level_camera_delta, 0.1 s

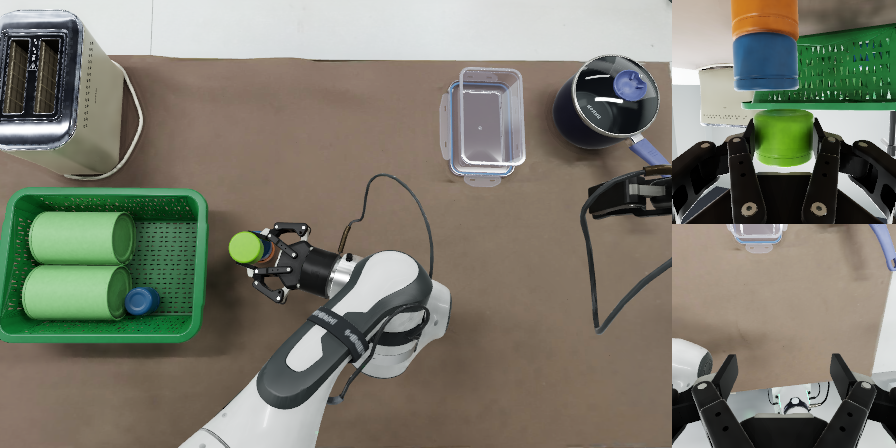R 347 463 91, 10 99 2, 99 -10 -5, 87. L -133 744 77, -92 26 30, -32 -3 -95, 51. Camera 862, 2 99 16, 100 -2 0

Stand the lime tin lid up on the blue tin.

R500500500500500500499 L507507510504504502460
